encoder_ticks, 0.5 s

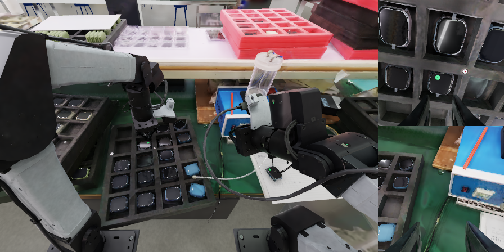R joints 19 38 31 -32 0 1, 240 -148 172, 74 25 -63, 31 -95 -1, 47. L joints -19 101 74 -62 -3 50, 308 134 91, 4 4 -100, -93 -36 -6, 25. Camera -62 2 516, 69 -2 -72, -1 -100 1
2263,2485,2405,1689,2052,2055,47,1836,3198,2890,1348,2014,2616,25

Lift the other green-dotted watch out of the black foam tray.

2263,2485,2405,1689,2052,2055,47,1844,3271,2932,1284,2003,2745,24
